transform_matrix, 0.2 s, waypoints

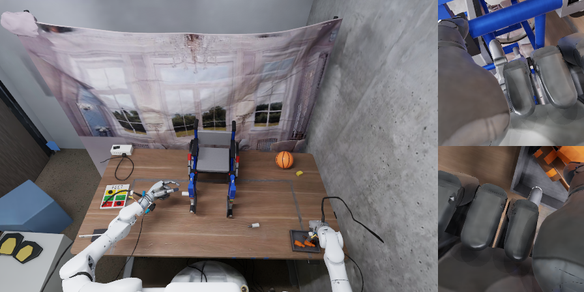R 372 -548 44, -23 -13 -96, -84 53 13, 31, tips -56 -136 234, -51 -175 234, -25 -138 135, -4 -141 131, 14 -147 123. L 573 174 197, -5 -100 -2, 88 -4 -46, 31, tips -62 142 220, -61 183 221, -30 148 124, -9 149 120, 11 155 112. Camera -74 -9 1244, 67 -3 -74, -1 -100 3
right matrix: -0.491 -0.840 -0.230 0.372 -0.840 0.527 -0.130 -0.548 0.231 0.130 -0.964 0.044; gripper: 0.031; thumb: -0.056 -0.136 0.234; index: -0.051 -0.175 0.234; middle: -0.025 -0.138 0.135; ring: -0.004 -0.141 0.131; little: 0.014 -0.147 0.123
left matrix: -0.463 0.885 -0.051 0.573 0.039 -0.037 -0.999 0.174 -0.885 -0.465 -0.017 0.197; gripper: 0.031; thumb: -0.062 0.142 0.220; index: -0.061 0.183 0.221; middle: -0.030 0.148 0.124; ring: -0.009 0.149 0.120; little: 0.011 0.155 0.112

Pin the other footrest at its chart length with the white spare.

right matrix: -0.489 -0.841 -0.230 0.373 -0.841 0.525 -0.129 -0.547 0.229 0.130 -0.965 0.046; gripper: 0.033; index: -0.051 -0.174 0.234
left matrix: -0.462 0.885 -0.052 0.573 0.038 -0.038 -0.999 0.174 -0.886 -0.464 -0.016 0.197; gripper: 0.033
